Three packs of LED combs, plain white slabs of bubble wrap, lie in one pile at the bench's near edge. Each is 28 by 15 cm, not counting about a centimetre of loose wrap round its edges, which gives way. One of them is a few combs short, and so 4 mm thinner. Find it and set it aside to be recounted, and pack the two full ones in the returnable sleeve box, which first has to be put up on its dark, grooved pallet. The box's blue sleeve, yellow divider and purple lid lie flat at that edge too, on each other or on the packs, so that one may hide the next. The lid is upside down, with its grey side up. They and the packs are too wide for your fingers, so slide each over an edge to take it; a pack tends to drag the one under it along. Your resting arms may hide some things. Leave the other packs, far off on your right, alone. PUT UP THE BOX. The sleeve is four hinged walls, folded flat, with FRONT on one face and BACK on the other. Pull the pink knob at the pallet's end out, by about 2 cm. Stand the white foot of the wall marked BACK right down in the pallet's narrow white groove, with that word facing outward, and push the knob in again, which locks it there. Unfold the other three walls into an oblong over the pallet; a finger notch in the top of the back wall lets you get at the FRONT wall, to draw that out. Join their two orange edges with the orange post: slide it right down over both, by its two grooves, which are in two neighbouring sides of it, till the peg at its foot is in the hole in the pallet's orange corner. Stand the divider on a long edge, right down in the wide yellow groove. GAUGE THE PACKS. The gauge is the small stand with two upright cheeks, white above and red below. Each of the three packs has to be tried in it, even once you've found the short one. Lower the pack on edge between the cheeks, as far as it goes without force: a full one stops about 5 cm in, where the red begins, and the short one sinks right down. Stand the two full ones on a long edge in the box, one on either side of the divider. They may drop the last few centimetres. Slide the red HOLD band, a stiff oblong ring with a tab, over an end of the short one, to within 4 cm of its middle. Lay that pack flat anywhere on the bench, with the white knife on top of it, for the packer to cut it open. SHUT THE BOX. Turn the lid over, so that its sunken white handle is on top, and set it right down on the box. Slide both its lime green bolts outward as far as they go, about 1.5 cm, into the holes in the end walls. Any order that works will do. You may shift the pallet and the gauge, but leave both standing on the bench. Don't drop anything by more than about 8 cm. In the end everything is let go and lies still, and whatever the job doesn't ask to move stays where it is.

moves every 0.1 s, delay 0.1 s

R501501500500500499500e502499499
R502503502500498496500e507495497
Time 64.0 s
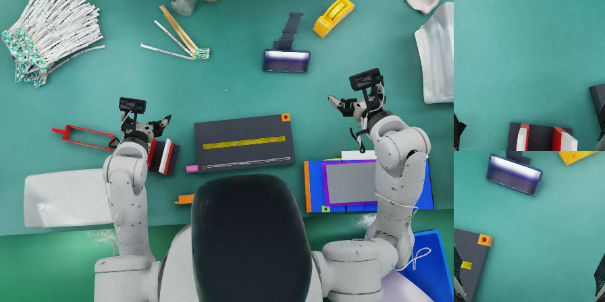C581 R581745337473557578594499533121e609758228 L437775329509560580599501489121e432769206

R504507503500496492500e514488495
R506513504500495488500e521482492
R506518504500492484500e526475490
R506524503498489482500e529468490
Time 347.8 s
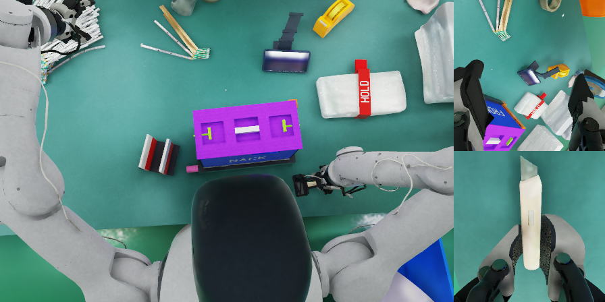C581 R576812276484598488490510599015e612678266 L410713373528579555541438567069e408657260

R520496516501508499490
R522494521500510499490
R527493527501511499490
R518495518501507499490
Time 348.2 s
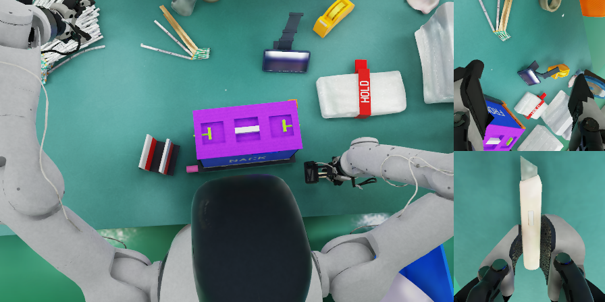C581 R584810284484598491502510600015e613676263 L410713373528579555541438567069e408657260

R515494519501508499490
R516492525501510500490
R520490533502511499490
R512493522502507499490
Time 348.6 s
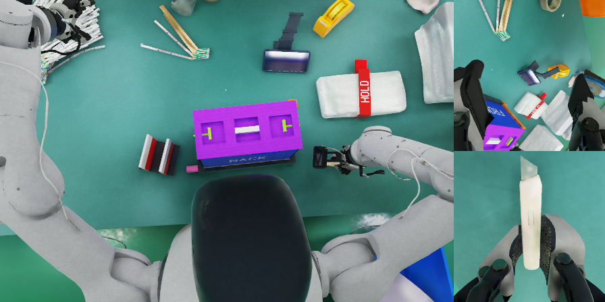C581 R590808293483598494516509598015e614675262 L410713373528579555541438567069e408657260

R509492523502506499490
R509490529502509500490
R512489537503510500490
R508493522501506500490
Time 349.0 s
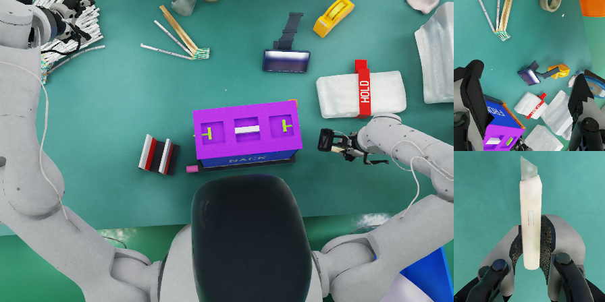C581 R594804305483598499528506596015e613675263 L410713373528579555541438567069e408657260

R505494523501506499490
R504493529501508500490
R506491537502509500490
R505495523502506499490
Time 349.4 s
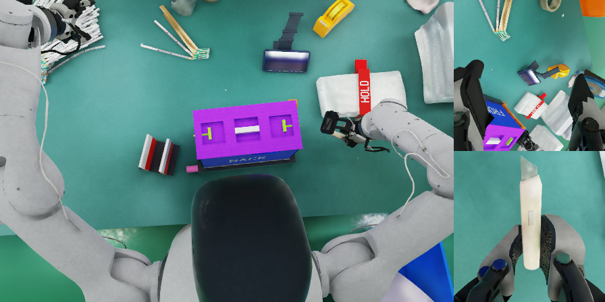C581 R595801316482598502538505592015e611676266 L410713373528579555541438567069e408657260

R503496524501506499490
R502496530501508500490
R503495538502509500490
R502498523501506500490
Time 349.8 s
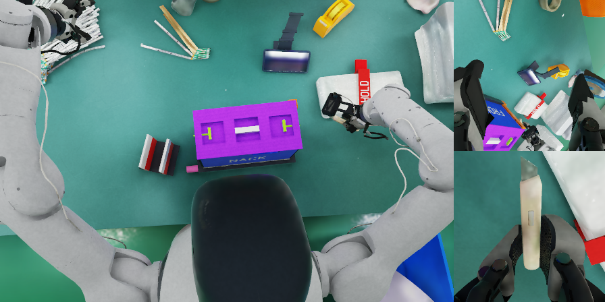C581 R595799328483598506549503587015e607678270 L410713373528579555541438567069e408657260

R502499524501506499490
R502500530500508500490
R502499538501509500490
R503500524500506499490
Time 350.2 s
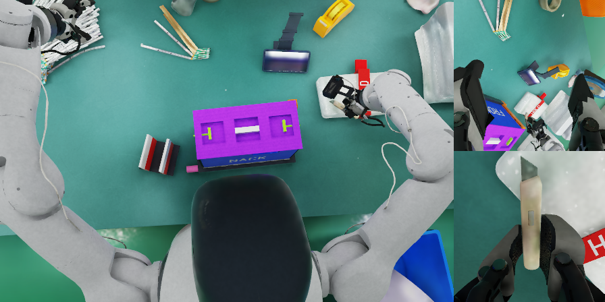C581 R596798338483598509557502582015e604682275 L410713373528579555541438567069e408657260

R503502521500505499490
R504503523501505499490
R504503524501505498490
R502502517500504499490
